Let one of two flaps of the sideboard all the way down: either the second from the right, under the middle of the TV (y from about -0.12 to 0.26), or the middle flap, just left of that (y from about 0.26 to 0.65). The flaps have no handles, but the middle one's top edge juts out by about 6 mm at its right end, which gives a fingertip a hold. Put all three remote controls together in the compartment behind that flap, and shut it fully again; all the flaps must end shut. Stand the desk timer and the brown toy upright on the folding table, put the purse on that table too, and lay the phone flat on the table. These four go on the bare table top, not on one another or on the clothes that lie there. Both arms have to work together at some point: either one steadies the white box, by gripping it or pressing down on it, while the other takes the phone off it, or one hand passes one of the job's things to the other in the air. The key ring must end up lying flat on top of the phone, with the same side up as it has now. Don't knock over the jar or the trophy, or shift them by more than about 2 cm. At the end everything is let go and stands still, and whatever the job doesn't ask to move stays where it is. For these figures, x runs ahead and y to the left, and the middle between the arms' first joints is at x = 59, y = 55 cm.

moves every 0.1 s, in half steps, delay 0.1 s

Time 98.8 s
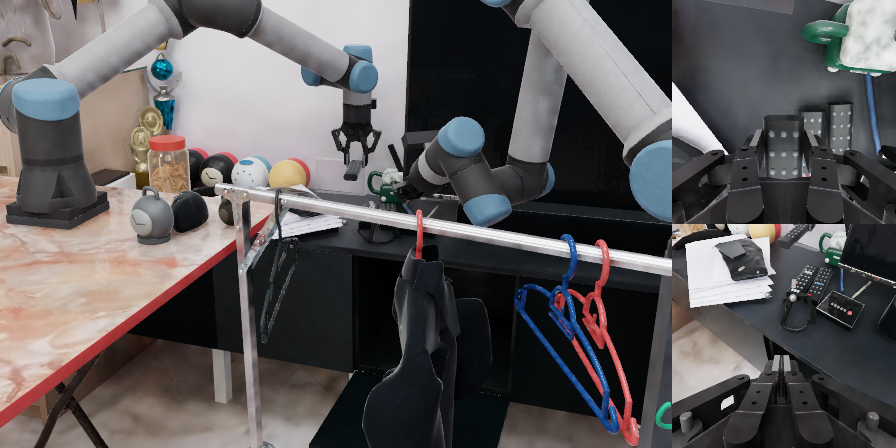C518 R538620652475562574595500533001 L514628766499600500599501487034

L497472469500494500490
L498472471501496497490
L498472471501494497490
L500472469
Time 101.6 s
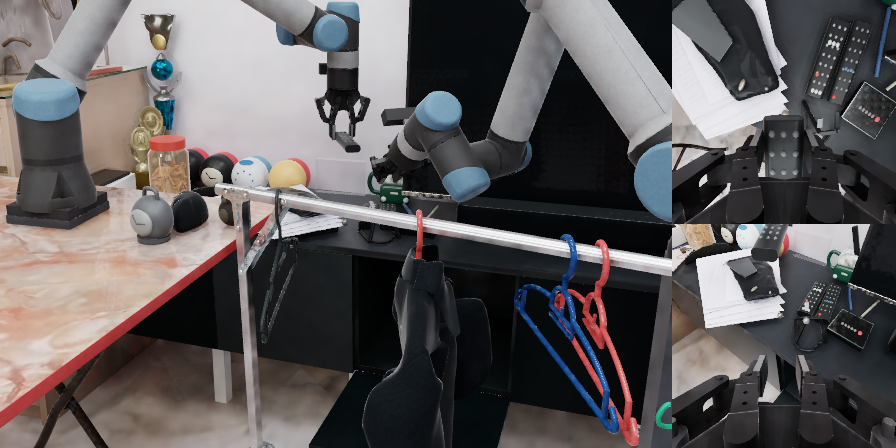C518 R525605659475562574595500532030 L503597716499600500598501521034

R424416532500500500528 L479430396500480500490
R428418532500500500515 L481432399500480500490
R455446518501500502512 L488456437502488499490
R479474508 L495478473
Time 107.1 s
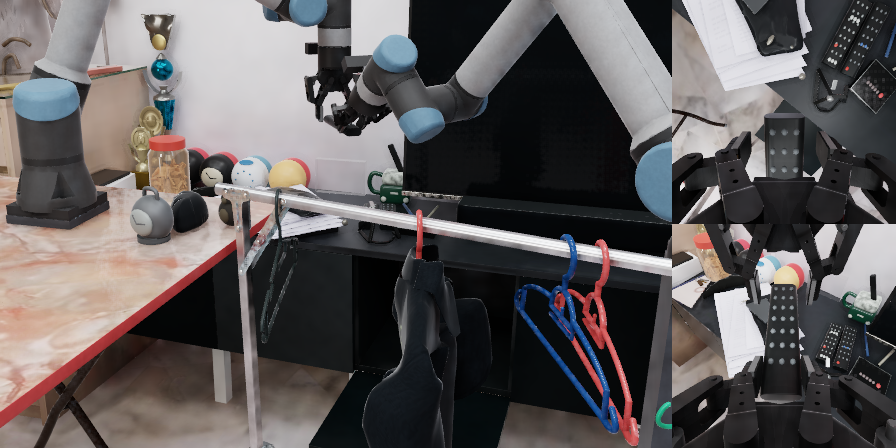C518 R508586675473562574594500535034 L500585699500600500595500533058

hold
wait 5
L499472503
L499444503
L501424528500510500508
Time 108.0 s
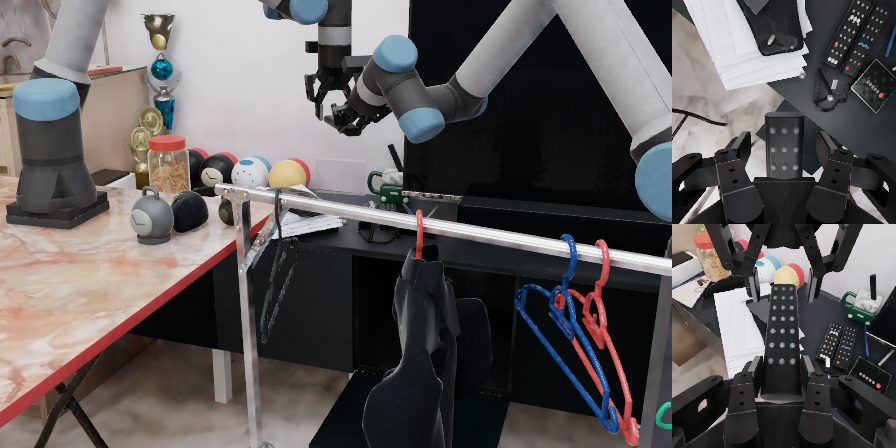C518 R508586675473562574594500535034 L500581699499600500595501533058

L503426552500518500508
L505448558500518500517
L503472543500512500510
L501488532500510500509
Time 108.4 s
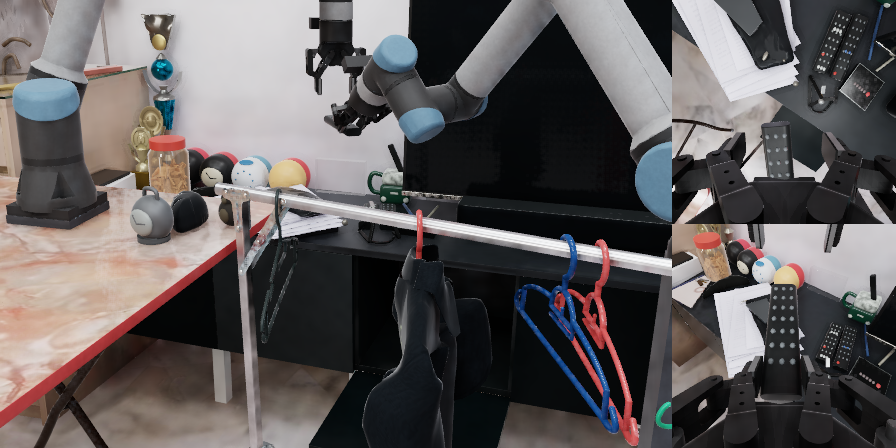C518 R508586675473561574594500535034 L500571707499600500597501523076

L502490529500510500500
L502490527500508500500
L501492525500508500500
L500492523500508500500
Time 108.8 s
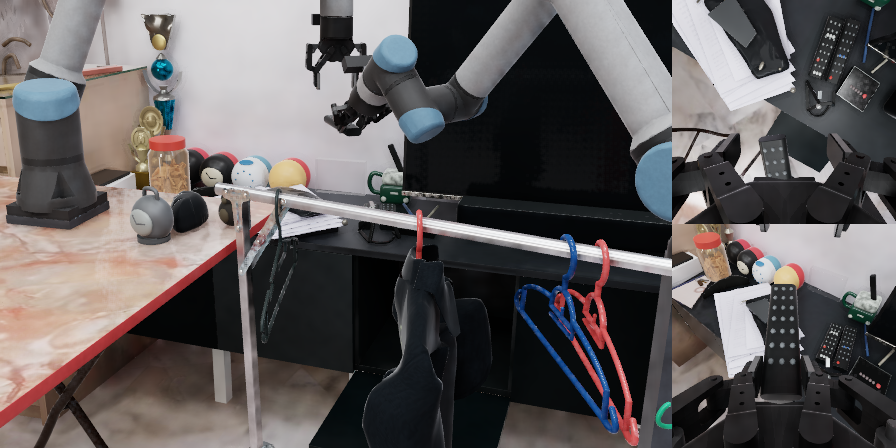C518 R508586675473561574594500535034 L501570712500600500598501518076

L500494519
L500494516500504500509
L502494515500504500509
L503494517500506500508
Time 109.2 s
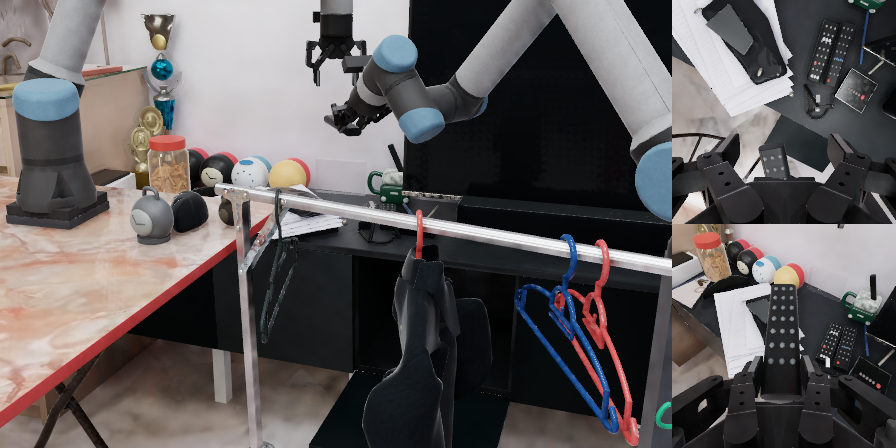C518 R508586675473561574594500535034 L501569715500600500599500514085

L502496515
L499496514
L500496512500502500500
L500496512
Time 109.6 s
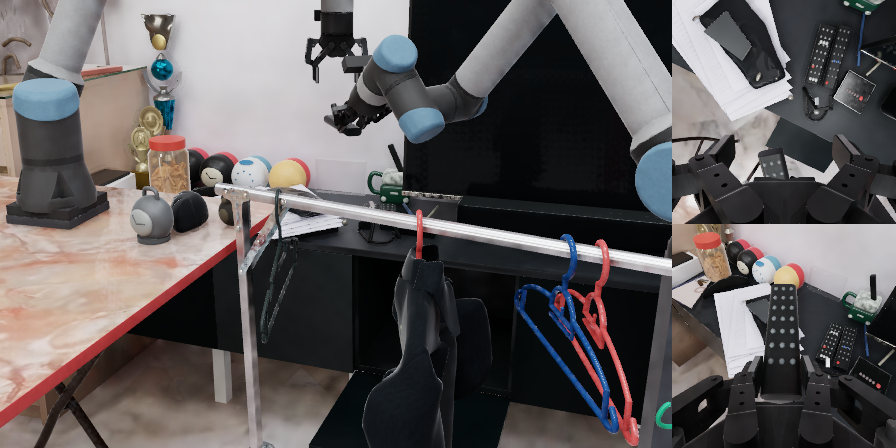C518 R508586675473561574594500535034 L501568717500600500599500512085

L502496511500504500500
L499496510
L501496509
L500498507500502500500
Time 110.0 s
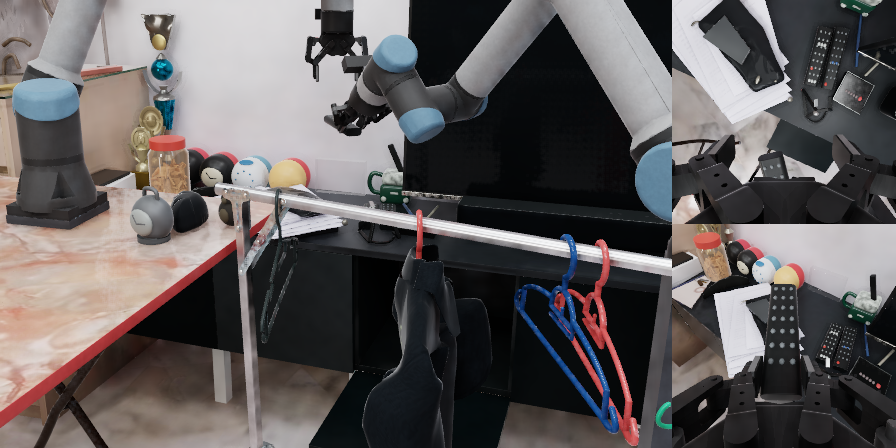C518 R508586675473561574594500535034 L501568719500600500599500510085

L501498506
L500498507
L500498507500502500500
L500498507
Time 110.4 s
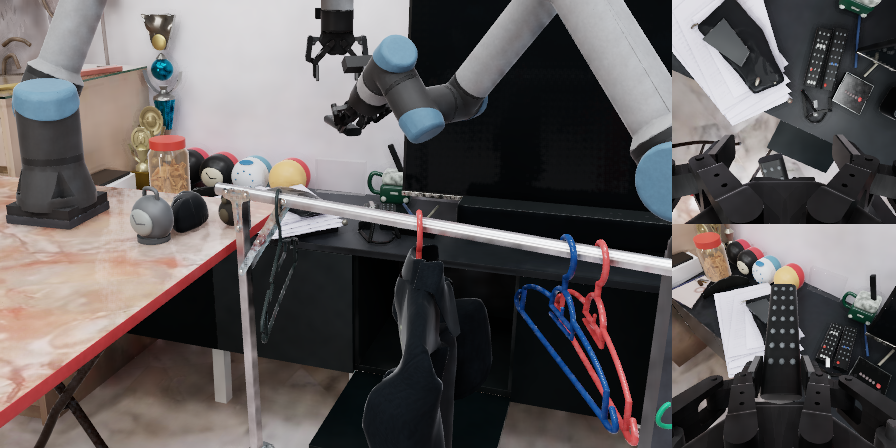C518 R508586675473561574594500535034 L501567720500600500600500509085

L501498506
L501496506500502500500
L500498507
L500498507
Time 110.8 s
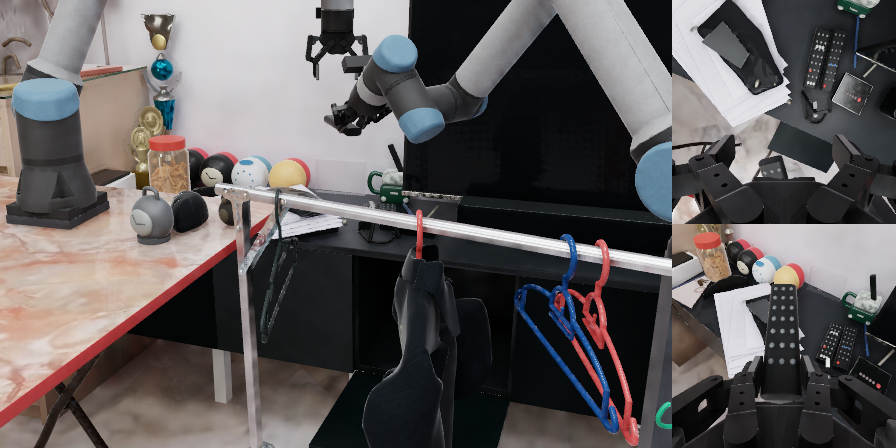C518 R508586675473561574594500535034 L501567721500600500600500508085

L500498507
L501496506500502500500
L500498504
hold
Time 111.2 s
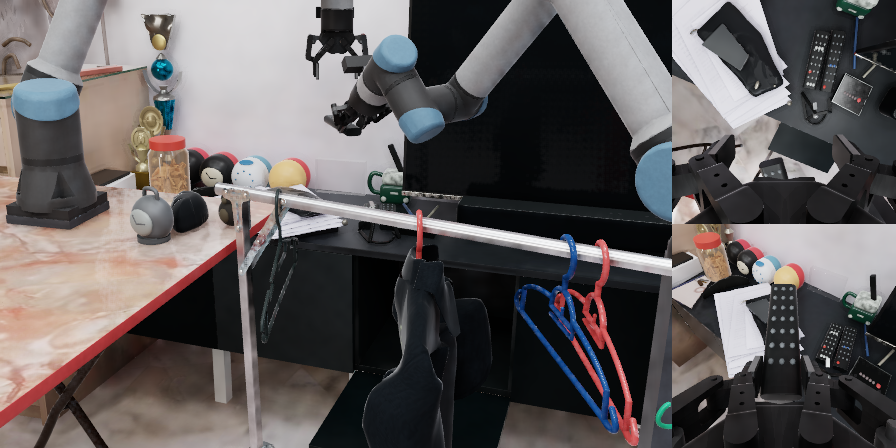C518 R508586675473561574594500535034 L501567722500600500600500507085

hold
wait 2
R500542488493502497490
R501652460475504494490
R512786413454508490490
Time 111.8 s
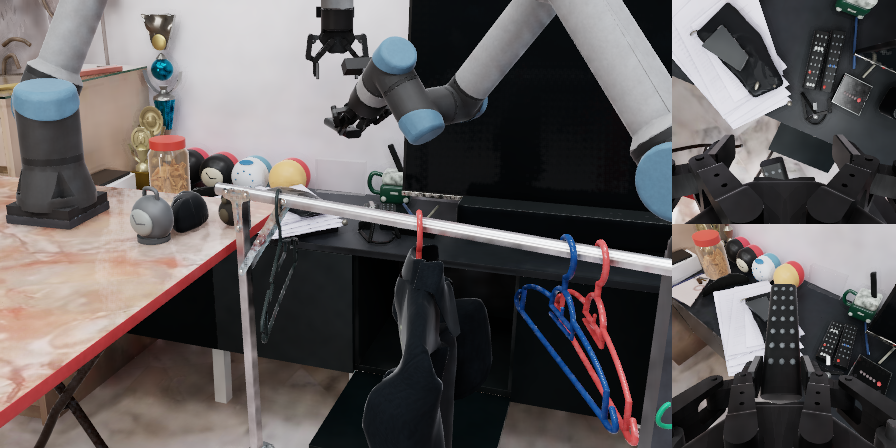C518 R508594673474565571594500533034 L501567722500600500600500507085

R513728429464506491490
R534758398458510488490
R559784366453514484490
R554746381458512486490
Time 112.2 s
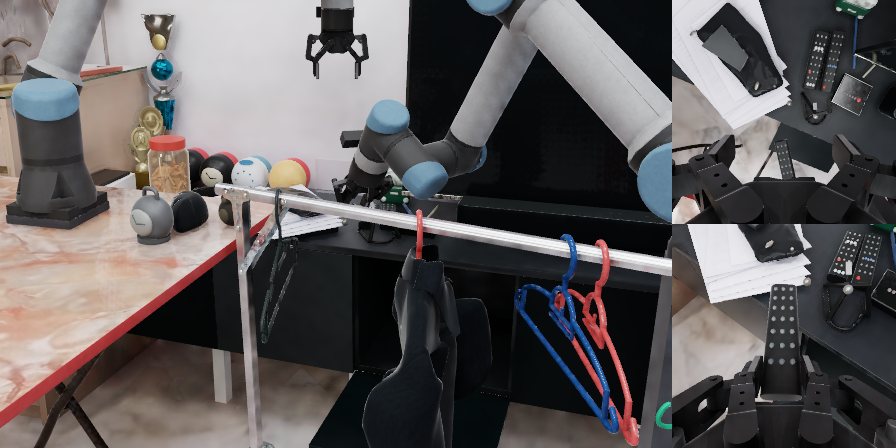C518 R514646654484585551596502527034 L501567722500600500600500507085

R557688393468510486490
R545624421478508490490
R538602432481508493490
R511524479495502499490
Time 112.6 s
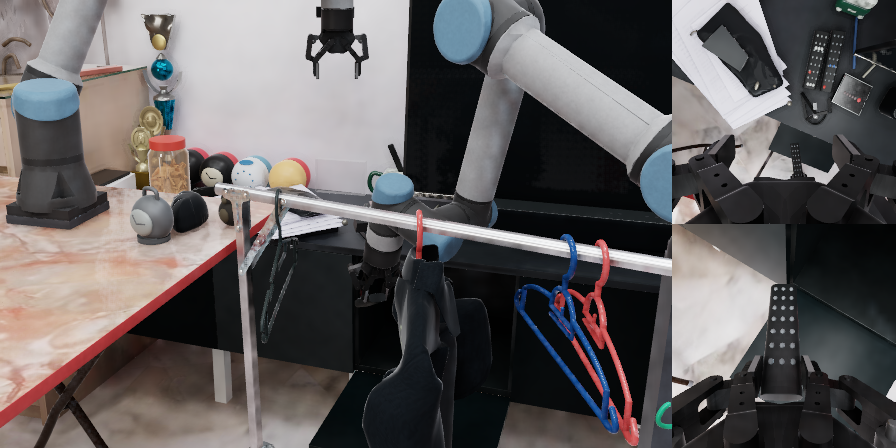C518 R522674639492593537598500521034 L501567722500600500600500507085

R501502495
R501502495
R502502496
R502502496
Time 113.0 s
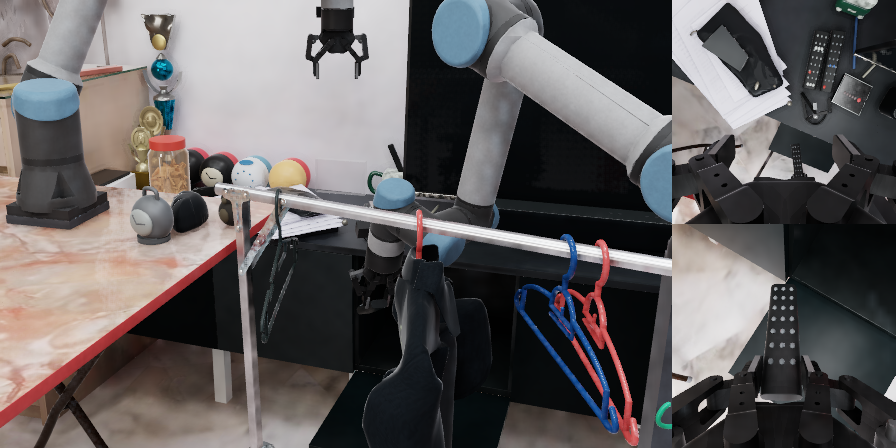C518 R523674638492593537598500521034 L501567722500600500600500507085

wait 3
R503508512502502499490
R511532545509508499490
R527566591516514500490
R551602633524522502490
R579628656531530500490
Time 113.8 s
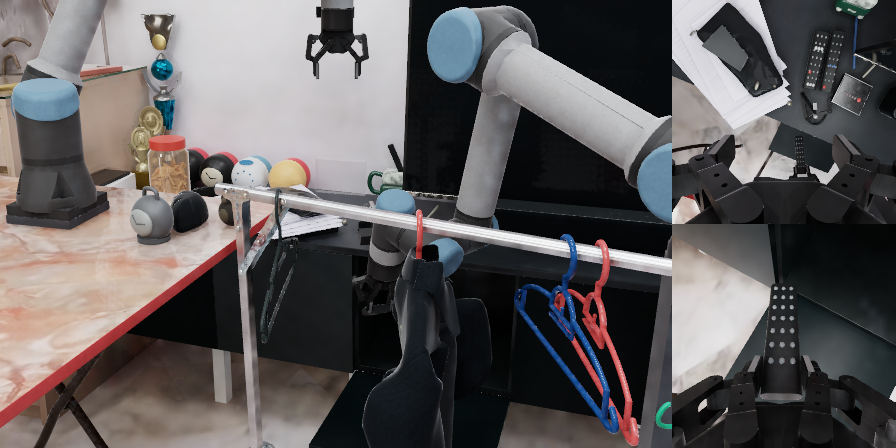C518 R527684651495589545599499514034 L501567722500600500600500507085

R611646659535536500490
R642656645537538499490
R666656619538540498490
R679648586537540496490
